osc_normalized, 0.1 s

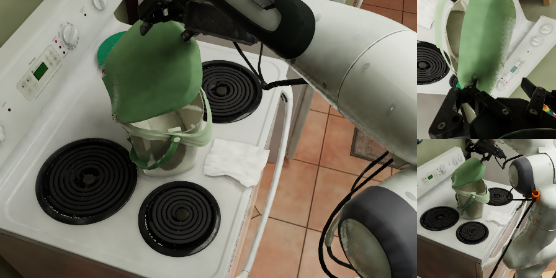R 582 174 342, 27 49 -83, -6 87 49, 89. Camera -76 288 911, 56 -18 -81, -29 -96 2

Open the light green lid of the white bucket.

[-0.003, 0.101, 0.071, -0.065, -0.040, -0.015, -1.00]
